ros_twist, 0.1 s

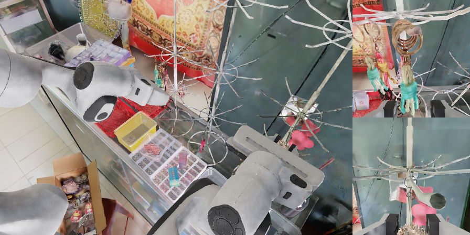R 552 10 400, 97 1 -26, 1 -100 0, 29. L 538 448 316, 77 -6 -63, -6 -100 2, 35. Camera 147 -3 888, 46 42 -78, 68 -74 0

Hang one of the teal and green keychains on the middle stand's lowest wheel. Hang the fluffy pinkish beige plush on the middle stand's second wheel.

right_twist: {linear: {x: 0.025, y: 0.003, z: -0.009}, angular: {x: 0.00, y: 0.00, z: 0.00}}
right_gripper: {position: 0.030}
left_twist: {linear: {x: 0.000, y: 0.000, z: 0.000}, angular: {x: 0.01, y: 0.02, z: -0.02}}
left_gripper: {position: 0.035}
